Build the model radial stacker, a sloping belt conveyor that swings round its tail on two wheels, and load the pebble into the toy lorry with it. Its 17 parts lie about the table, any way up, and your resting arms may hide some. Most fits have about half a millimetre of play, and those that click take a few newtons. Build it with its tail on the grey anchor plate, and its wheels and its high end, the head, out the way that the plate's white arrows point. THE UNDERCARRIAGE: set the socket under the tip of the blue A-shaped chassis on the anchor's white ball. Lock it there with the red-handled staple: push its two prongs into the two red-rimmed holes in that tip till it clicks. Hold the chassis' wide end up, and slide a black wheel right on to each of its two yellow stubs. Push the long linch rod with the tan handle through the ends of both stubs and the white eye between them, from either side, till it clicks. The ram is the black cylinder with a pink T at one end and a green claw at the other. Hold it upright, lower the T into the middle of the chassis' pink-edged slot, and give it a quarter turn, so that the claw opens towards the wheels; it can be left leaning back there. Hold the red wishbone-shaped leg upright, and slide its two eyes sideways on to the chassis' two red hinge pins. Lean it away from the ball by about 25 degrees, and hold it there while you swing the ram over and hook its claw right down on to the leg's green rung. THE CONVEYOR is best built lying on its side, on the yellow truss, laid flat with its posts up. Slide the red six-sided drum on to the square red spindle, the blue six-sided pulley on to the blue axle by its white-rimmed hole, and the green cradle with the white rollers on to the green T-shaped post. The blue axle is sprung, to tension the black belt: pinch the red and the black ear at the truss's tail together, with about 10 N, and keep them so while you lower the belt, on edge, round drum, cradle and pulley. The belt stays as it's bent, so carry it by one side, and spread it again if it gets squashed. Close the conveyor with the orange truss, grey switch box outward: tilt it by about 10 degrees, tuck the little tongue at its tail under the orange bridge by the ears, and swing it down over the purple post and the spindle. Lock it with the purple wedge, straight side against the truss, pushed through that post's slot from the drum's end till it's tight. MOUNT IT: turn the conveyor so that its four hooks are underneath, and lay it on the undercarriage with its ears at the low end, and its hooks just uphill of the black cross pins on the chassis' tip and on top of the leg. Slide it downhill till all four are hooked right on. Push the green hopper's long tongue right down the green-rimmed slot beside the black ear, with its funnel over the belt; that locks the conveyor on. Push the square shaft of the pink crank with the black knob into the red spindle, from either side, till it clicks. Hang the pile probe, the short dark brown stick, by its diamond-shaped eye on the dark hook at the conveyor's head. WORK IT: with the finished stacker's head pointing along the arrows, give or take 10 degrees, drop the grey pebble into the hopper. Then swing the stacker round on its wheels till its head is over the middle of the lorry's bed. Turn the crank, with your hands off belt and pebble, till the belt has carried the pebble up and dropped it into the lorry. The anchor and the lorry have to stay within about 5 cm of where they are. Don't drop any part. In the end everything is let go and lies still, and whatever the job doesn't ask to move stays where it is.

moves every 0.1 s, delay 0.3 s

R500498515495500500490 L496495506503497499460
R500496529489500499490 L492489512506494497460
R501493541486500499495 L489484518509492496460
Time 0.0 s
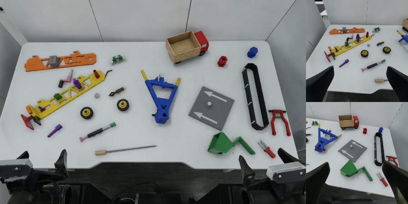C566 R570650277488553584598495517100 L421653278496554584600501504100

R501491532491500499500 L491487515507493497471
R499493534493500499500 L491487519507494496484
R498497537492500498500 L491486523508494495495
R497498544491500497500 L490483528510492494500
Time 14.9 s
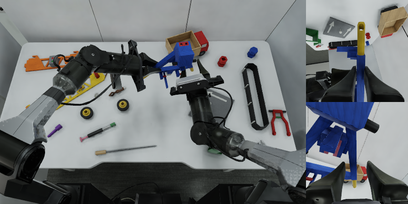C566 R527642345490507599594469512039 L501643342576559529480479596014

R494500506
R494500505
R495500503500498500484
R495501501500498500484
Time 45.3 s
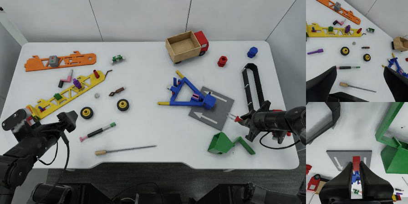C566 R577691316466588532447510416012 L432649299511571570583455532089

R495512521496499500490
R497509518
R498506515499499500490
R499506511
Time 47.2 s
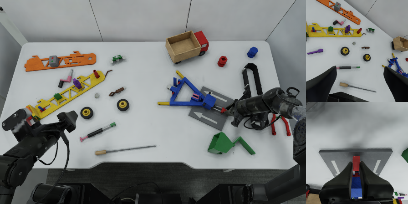C566 R570703329463590522452502412012 L432649299511571570583455532089

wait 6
R500500499500501501490
R499501499500502501490
R498501500
R496501501
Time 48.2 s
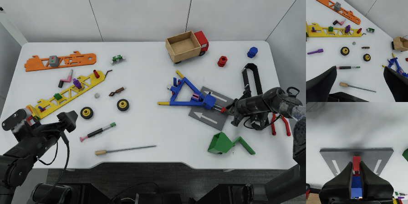C566 R570703330463590523452502412012 L432649299511571570583455532089

R495502501
R494502502
R494502503
R493501504
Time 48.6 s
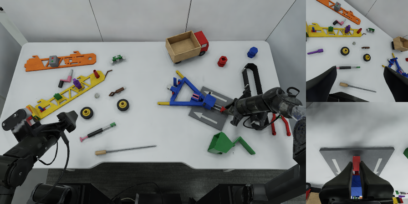C566 R569702330462590523452502413012 L432649299511571570583455532089

R495500503
R496500502
R498500501
hold
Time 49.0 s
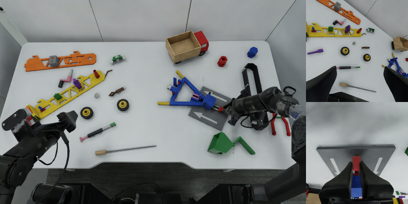C566 R567703331463590523452502413012 L432649299511571570583455532089

hold
hold
hold
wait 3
R496500503
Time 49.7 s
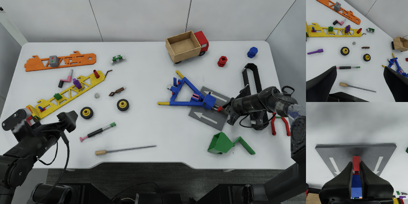C566 R567703331463590523451502413012 L432649299511571570583455532089

R492500505
R493500504
R493500505
R493500505
R492500505500500501490
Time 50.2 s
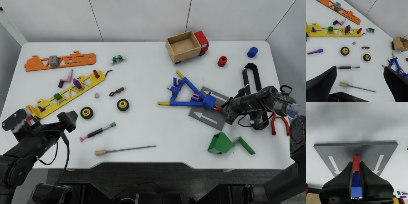C566 R565703332463590523451502413012 L432649299511571570583455532089

R492501505
R492500505
R492500505
R494500504
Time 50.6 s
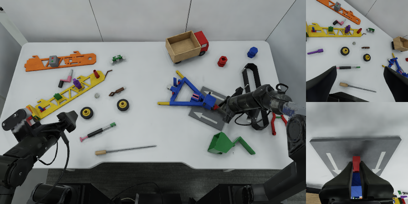C566 R563704333462590523451502413012 L432649299511571570583455532089

R496500502
R498500502
R498500502
R498500502
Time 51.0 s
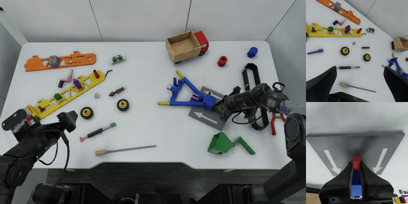C566 R561704334462590523451501413012 L432649299511571570583455532089

R498500502
R498500502
R498500501
R499500501
R499500501
R498500501
R498500501
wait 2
R499500501500500500514
R499499501500500500512
R499500501500500500509
R503500498
R504501498
R504501498
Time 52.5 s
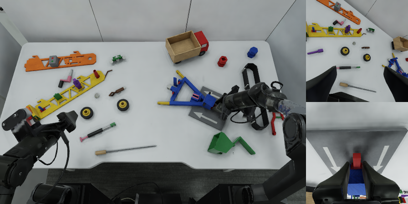C566 R560704335462589523451502413023 L432649299511571570583455532089

R503501498
R503501498
R502501498
R502501498
R501501498
R500500498
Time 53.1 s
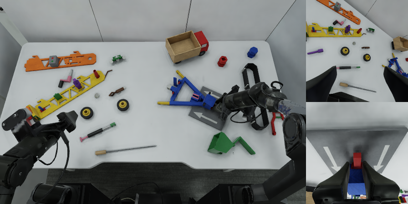C566 R560704335462589523451502413023 L432649299511571570583455532089

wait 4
R505488497 L499504504498505506485
R510476494 L499508508496509512485
R510467491502497499500 L498511511494513517491
R508464491505493498500 L498511512494515519500
